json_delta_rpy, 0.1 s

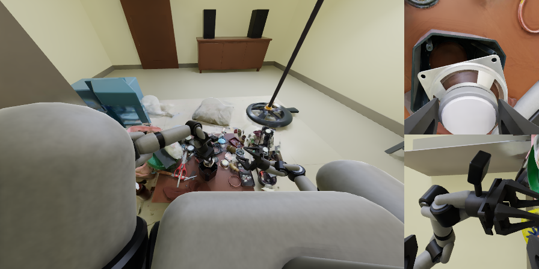R 406 -143 244, 44 88 19, -1 22 -98, 84. L 424 29 164, -7 -30 -95, -68 -68 27, 43. Base. Camera 65 62 737, 70 0 -72, 0 -100 0

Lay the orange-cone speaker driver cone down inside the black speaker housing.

{"right": {"position": {"x": 1.0, "y": -0.5, "z": 0.7}, "rotation": {"roll": -0.1, "pitch": -0.2, "yaw": -0.2}, "grip": 0.95}, "left": {"position": {"x": 2.0, "y": 1.7, "z": -0.6}, "rotation": {"roll": 1.5, "pitch": -0.6, "yaw": -0.4}, "grip": 0.00}}
